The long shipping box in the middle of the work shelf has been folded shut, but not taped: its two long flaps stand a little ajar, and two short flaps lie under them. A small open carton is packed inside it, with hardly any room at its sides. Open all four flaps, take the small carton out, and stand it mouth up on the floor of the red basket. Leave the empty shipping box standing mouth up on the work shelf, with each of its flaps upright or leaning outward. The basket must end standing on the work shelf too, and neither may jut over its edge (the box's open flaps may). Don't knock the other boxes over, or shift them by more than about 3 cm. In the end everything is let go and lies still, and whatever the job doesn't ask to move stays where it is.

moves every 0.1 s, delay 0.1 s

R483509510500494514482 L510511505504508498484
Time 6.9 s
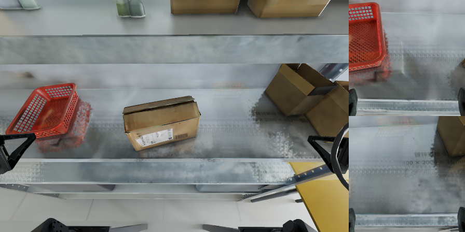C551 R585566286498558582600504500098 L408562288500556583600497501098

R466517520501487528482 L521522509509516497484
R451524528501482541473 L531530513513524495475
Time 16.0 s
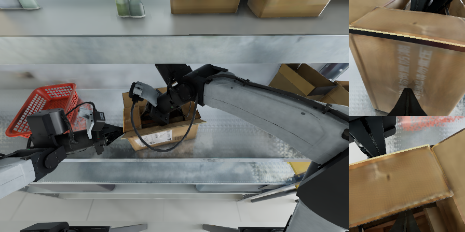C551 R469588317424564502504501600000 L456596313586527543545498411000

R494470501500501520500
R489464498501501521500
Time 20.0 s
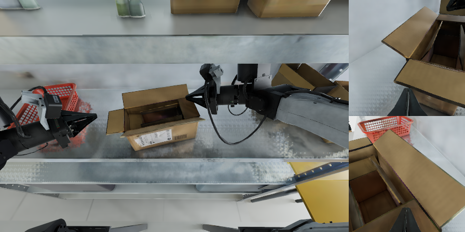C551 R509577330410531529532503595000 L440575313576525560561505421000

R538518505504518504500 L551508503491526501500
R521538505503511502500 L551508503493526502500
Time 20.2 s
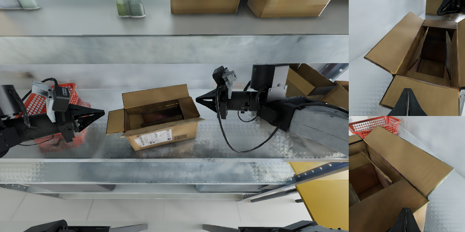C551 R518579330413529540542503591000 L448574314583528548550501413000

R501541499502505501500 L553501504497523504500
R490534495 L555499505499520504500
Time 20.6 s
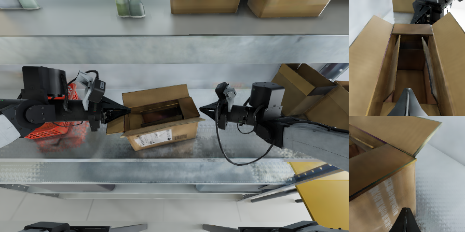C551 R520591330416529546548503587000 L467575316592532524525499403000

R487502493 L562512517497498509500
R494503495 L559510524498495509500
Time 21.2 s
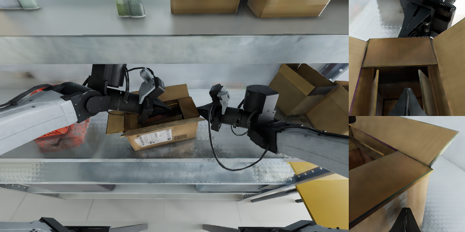C551 R516591329416526547549500587000 L495580322586548517520499402000

R500505495 L509532504493495521500
R500501497 L507525502495497515500
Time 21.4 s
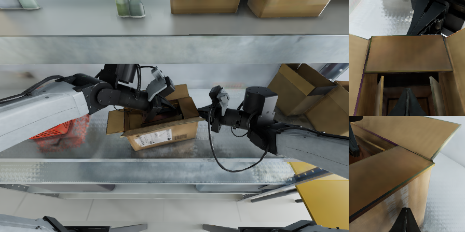C551 R516592328416527547549501587000 L499584324580557517522499402000

R500498498 L504516502497497509500
R500497499 L507508503498498506500
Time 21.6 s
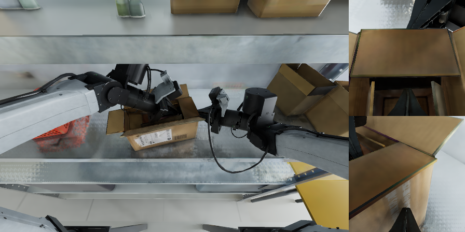C551 R516593328416528547549502587000 L501587323576562516522498403000

R500498499 L506497503500498499500
R500498499 L505488501501499493500
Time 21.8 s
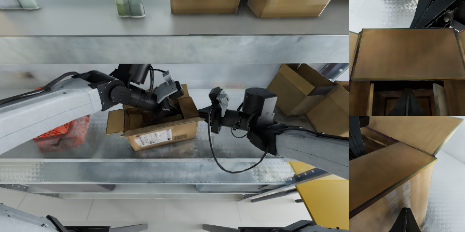C551 R516593328416528546549502587000 L502587324575564517523499403000

R500498499 L504481501502498488500
L506475499503499483500
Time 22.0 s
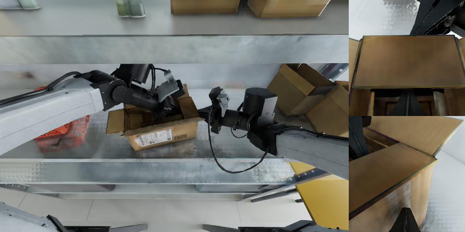C551 R516592328416527547549501587000 L503587325577562518523499403000

L510469499504500482500
L514464502505500481500
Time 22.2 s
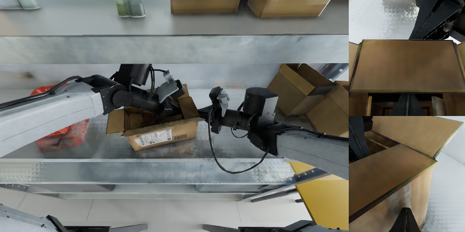C551 R516592328416527547549501587000 L504586324580557518524497403000

L521465505506500484500
L526470505505500486500
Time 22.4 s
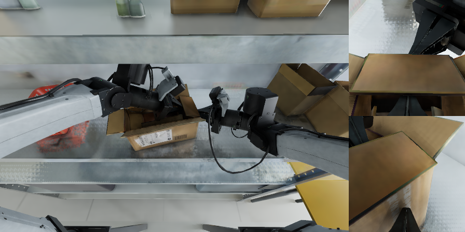C551 R516592328416527547549501587000 L506582326584550520524497403000

L530479506503500490500
L537486507502501492500
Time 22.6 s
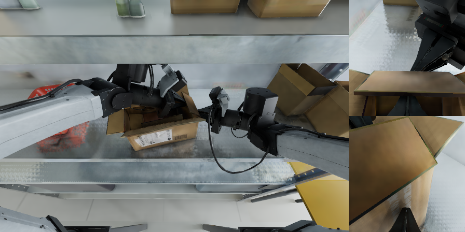C551 R516592328416527547549501587000 L509579326587545521525498403000

L537495510501500496500
L534502511
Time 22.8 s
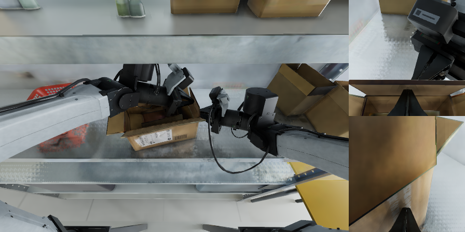C551 R516592328416527547549501587000 L515577327589542520523498403000

L500498504501498500500
L467492497502497501500
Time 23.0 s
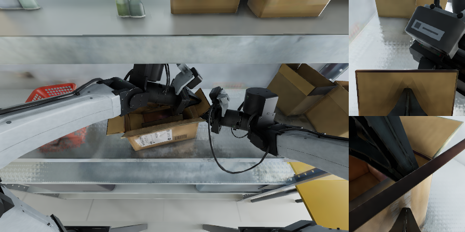C551 R516592328416527547549501587000 L520578327589541519522498402000

R517499489500501500514 L447494493508496505514
R534498479500502500509 L438493491516495508508
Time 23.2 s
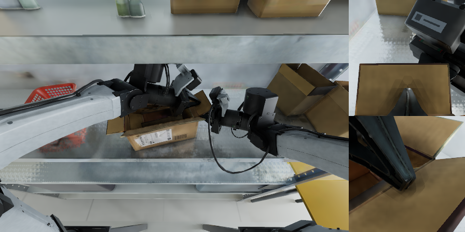C551 R516592327416527547549501587002 L516579327588543520523498403001

R539495468500505500525 L443494489522496511508
R536493464500507500518 L447502489523496514500
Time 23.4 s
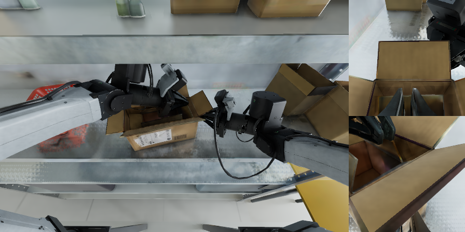C551 R522592323417527549551502586014 L506577326586543526526505404009

R528495461499507500532 L446509492523495516508
R526499461497507499521 L444513494523494516506
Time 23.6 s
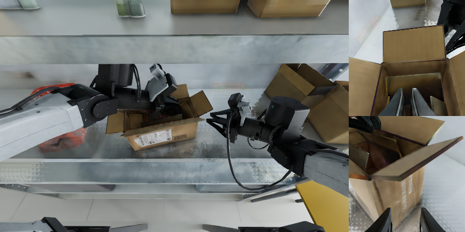C551 R527589317419525553554499584033 L499577324584544532527518405011

R520504476496506499511 L443512494524493517509
R512508489495504499500 L443510495525493516506
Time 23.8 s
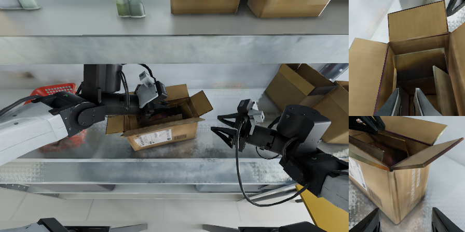C551 R531586311420523556557498582049 L490579323579547539528529408017

R505512499494502499500 L461504498519496512500
R504513502494502499500 L478500502513498508500
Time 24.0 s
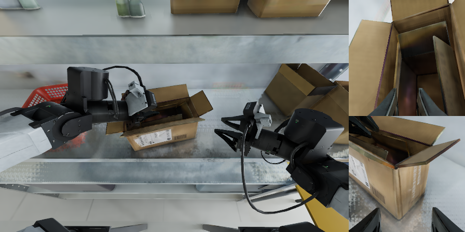C551 R532586309421523557558498582049 L482581321575548546528540413021

R504511502495502499500 L491501503507499505500
R504510503495502499500 L494504502503499503500
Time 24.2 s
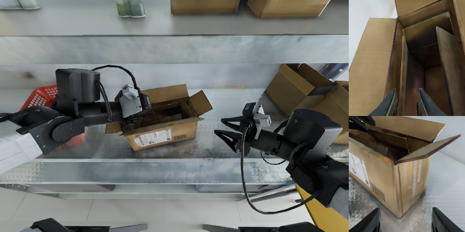C551 R532587309421524556558499582049 L480580321573547549527547416021

R503508502496501499500 L495504501502498502500
R502505502 L495504501
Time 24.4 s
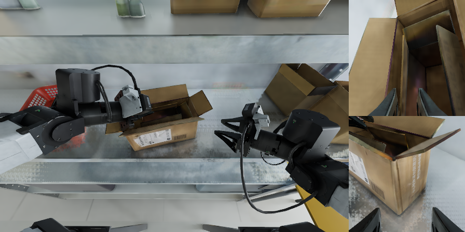C551 R532588309421526556558501581049 L480580322573547549526548416021

L495502501
R500498501 L496502500
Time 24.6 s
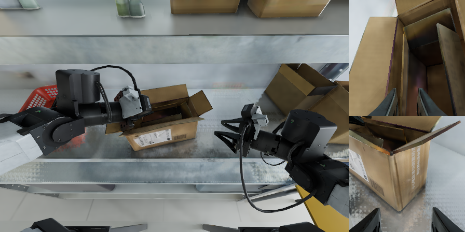C551 R533590309422527556559502581049 L479580322573547550526549417021

R500497501 L497503500
R500497501 L498503500
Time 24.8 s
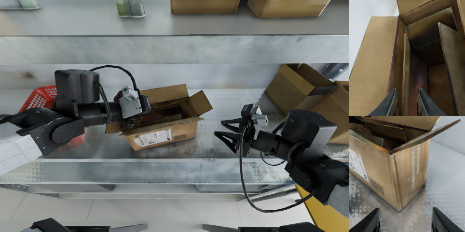C551 R533590309422527556559502581049 L479580322572546551527550417021

R500497501 L498503499
R500497501 L499503499
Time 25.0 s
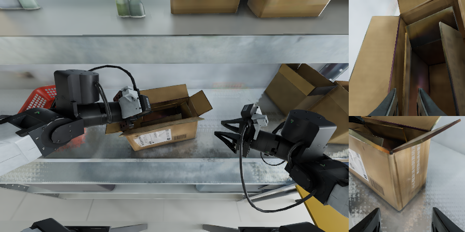C551 R533590309422527556559502581049 L479580322572546552527550418021

R500497501 L499503499
R500497501 L499503499
R500497501 L500503499
R500497501 L500503499
R500497501 L500503499
R500497501 L500503499
R500497501 L500503499
R500497501 L500503499
L500503499
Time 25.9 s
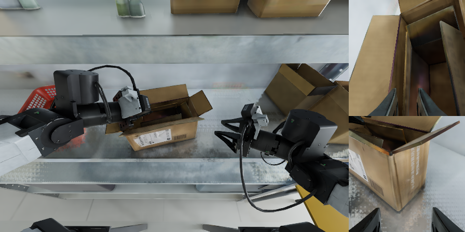C551 R533589309422527556559502581049 L479580322572546552527550418021

L500503499
L500502499
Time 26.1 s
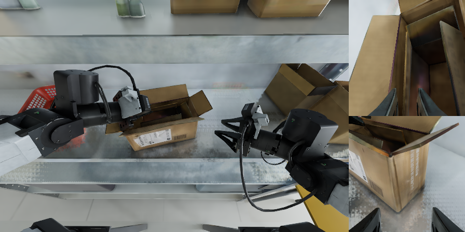C551 R533589309422527556559501581049 L479580322572546552527550418021

L500502499
L500502499
L502500504499499501500
L505497508499497502500
L504509514497497507500
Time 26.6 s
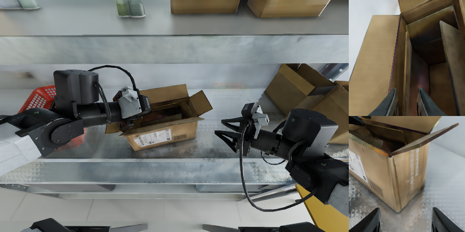C551 R533589309422527556559501581049 L478580322571547552527550418021

L504520519497497511500
L504521516499499511500
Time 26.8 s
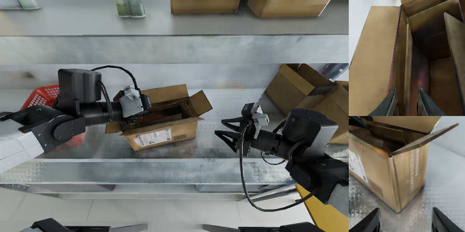C551 R533589309422527556559501581049 L478583324568551552528548417021

L503519510500500509500
L504505506503501505500
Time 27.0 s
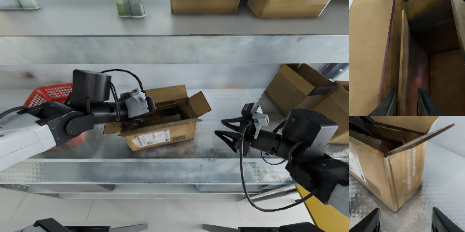C551 R533589309422527556559501581049 L478589326564558551525546415021

L506496505504501502500
L506496505504502502500
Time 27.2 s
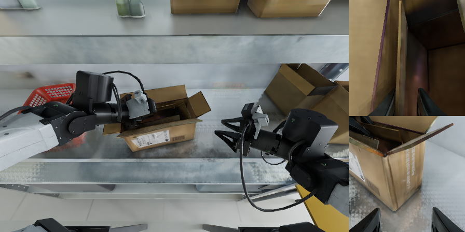C551 R533589309422527556559501581049 L477590326563559550525546415021

L506495505504502501500
L506495505504502501500
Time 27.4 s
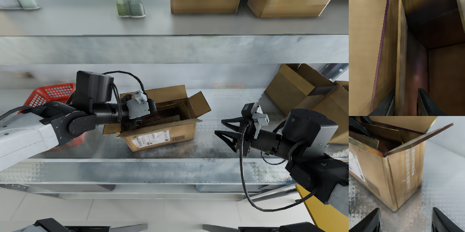C551 R533589309422527556559501581049 L477590326563559551524547415021

L506495505504502501500
L506495505504501501500
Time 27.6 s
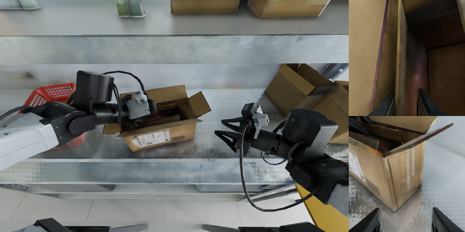C551 R533589309422527556559501581049 L478590326562560551524547415021

L505496505503501500500
L503496504
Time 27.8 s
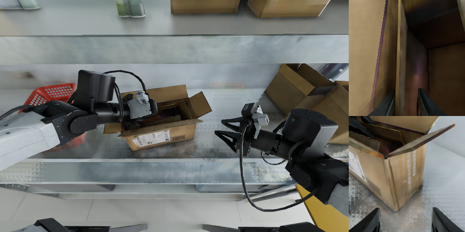C551 R533589309422527556559501581049 L478590326562560551523548415021

L502496504
L502496503
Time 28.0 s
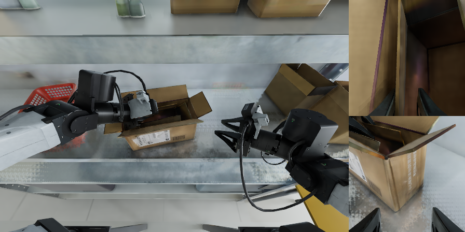C551 R533589309422527556559501581049 L478590326562560551522549416021

L502496503
L502496503
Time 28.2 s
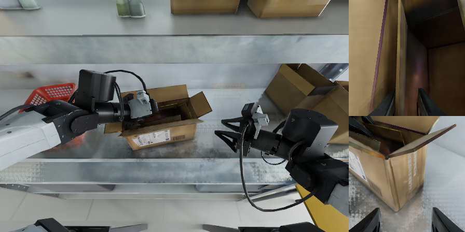C551 R533589309422527556559501581049 L478590327562560551522549416021

L502496502
L502496502502500498479
L502496502501500498479
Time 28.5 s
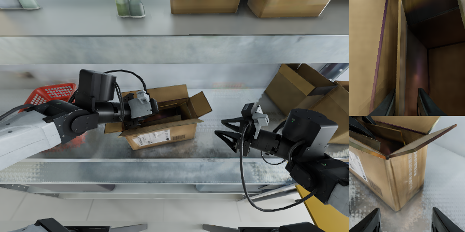C551 R533589309422527556559501581049 L479590327562560551522549416014

L501496501501500499493
L500495499
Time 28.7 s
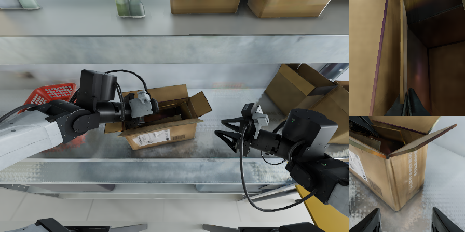C551 R533589309422527556559501581049 L479590327562559551522550416003

L500495499
L500495499
L499480498503500491498
L497465498505500483498
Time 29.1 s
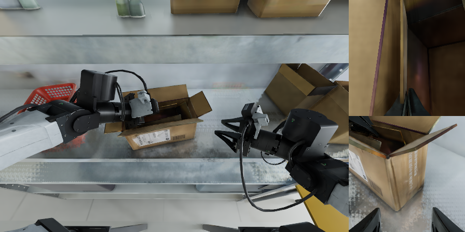C551 R533589309422527556559502581049 L479590328562559551522550416003

L497451496507500475498
L495443496509500471498
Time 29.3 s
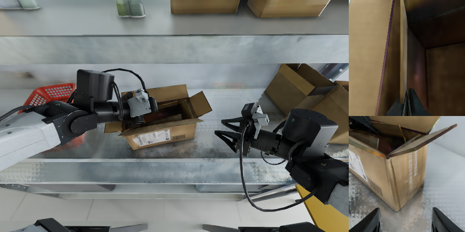C551 R533589309422527556559502581049 L479587327566554552526549417003

L497444497509501470498
L498447497509502470498
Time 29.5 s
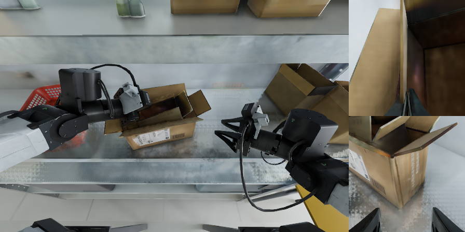C551 R533589309422527556559502581049 L477579327571543555533549419003

L498451497509502471498
L497452496509502471498
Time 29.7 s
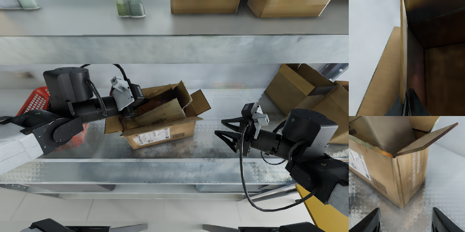C551 R533589309422527556559502581049 L477574327576531557540546421003

L496450495510502471498
L495448495511501470498
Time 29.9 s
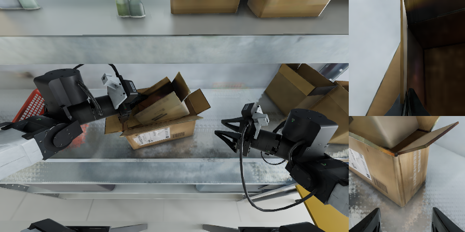C551 R533589309422527556559502581049 L476569327580520557546543422003

L494447495512501470498
L492447494512501470498
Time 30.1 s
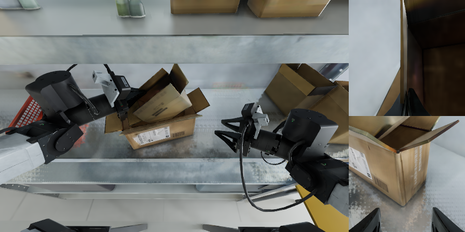C551 R533589309422527556559502581049 L476564327581507558551539423003

L493457495510500478498
L494472497506500486498
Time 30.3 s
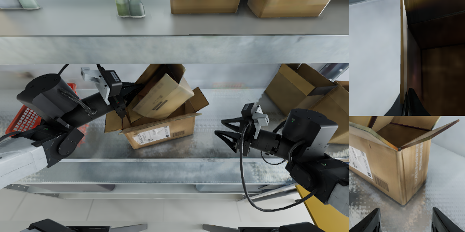C551 R533589309422527556559502581049 L475558327581493558556536425003

L496486499503500493498
L496496500500499496498
